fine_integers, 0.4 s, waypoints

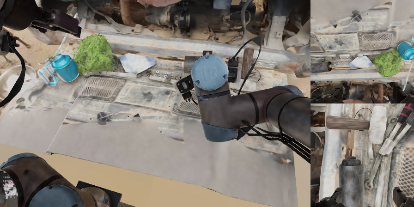R 517 37 141, 54 8 -84, -83 -11 -55, 88. L 373 360 445, 47 -1 -88, 2 100 0, 87. Camera 76 2 787, 41 24 -88, 27 -95 -13
51701,3674,14090,-19981,17479,-5156,8760,37253,35995,44520,303,26555,-136,8729

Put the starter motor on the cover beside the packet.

58408,5903,10932,-20144,17578,-5052,8760,37254,35995,44523,303,26555,-136,8730
